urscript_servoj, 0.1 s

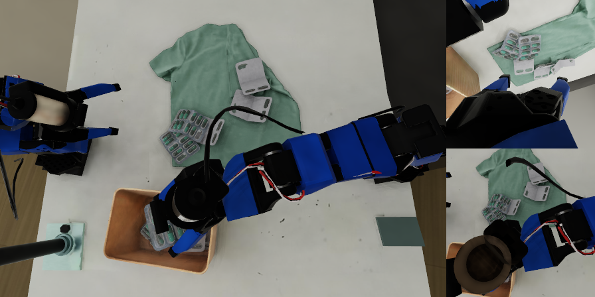R joints -4 29 -36 35 96, -115 54 175, -25 85 -46, 95 31 5, 56. L joints -15 -86 54 80 70, 25 169 135, 9 -66 -74, 95 -16 26, 59. Camera -108 -38 498, 23 7 -97, 3 -100 -7
servoj([-0.0771, 0.5005, -0.6292, 0.6153, 1.6718]) # right
rq_move(130) # right
servoj([-0.2563, -1.4995, 0.9399, 1.3932, 1.2212]) # left
rq_move(123) # left

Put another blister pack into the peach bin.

servoj([-0.0990, 0.6809, -0.6748, 0.6267, 1.7079]) # right
rq_move(145) # right
rq_move(125) # left
